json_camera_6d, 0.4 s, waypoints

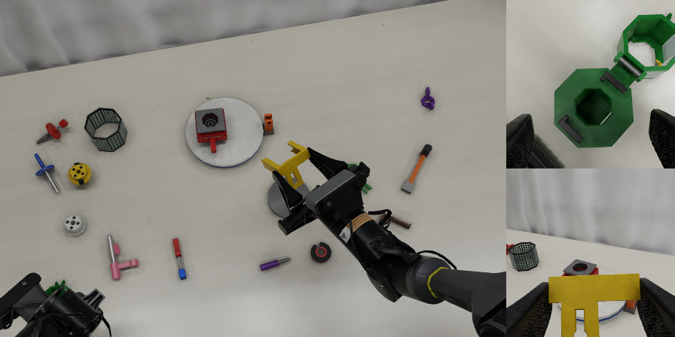R 68 -1 884, -59 -65 48, 80 -54 25, 60. L -300 263 852, -36 40 84, 57 -62 54, 84. Camera 986, 0 -42 -91
{"right": {"position": [0.068, -0.001, 0.884], "rotation": [-0.098, -0.537, -0.838, 0.804, -0.539, 0.252], "gripper": 0.060}, "left": {"position": [-0.300, 0.263, 0.852], "rotation": [-0.737, -0.675, -0.001, 0.570, -0.623, 0.536], "gripper": 0.084}}

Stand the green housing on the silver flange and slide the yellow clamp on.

{"right": {"position": [0.068, -0.001, 0.884], "rotation": [-0.097, -0.536, -0.838, 0.804, -0.539, 0.252], "gripper": 0.019}, "left": {"position": [-0.310, 0.275, 0.880], "rotation": [-0.743, -0.670, -0.001, 0.566, -0.628, 0.534], "gripper": 0.085}}
